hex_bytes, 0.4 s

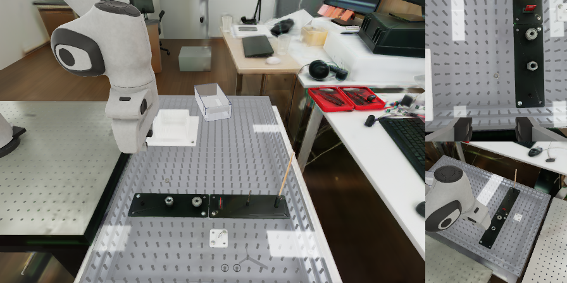R -162 357 446, -1 100 -1, -5 -1 -100, 39. Camera 504, 0 63 77, 100 0 0

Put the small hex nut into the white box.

8AF8179C17EA8167CD7BC
